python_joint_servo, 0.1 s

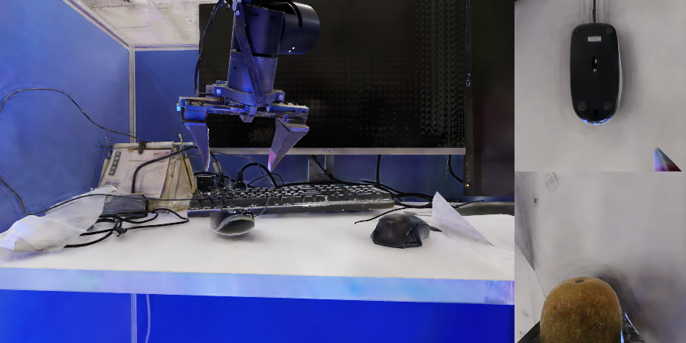R joints -27 113 80 -50 -30 -22, 378 -402 39, 28 40 -87, -1 -91 -42, 44. L joints -42 133 130 -73 -23 -57, 417 12 113, 39 14 -91, 30 -95 -2, 88. Camera -29 -10 120, 100 0 -4, 0 -100 1
right.servo_j([-0.472, 1.980, 1.389, -0.876, -0.516, -0.383])
right.gripper.move(0.044)
left.servo_j([-0.740, 2.323, 2.274, -1.276, -0.405, -0.989])
left.gripper.move(0.088)

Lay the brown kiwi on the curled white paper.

right.servo_j([-0.472, 1.980, 1.389, -0.877, -0.516, -0.383])
right.gripper.move(0.042)
left.servo_j([-0.737, 2.328, 2.275, -1.273, -0.405, -0.988])
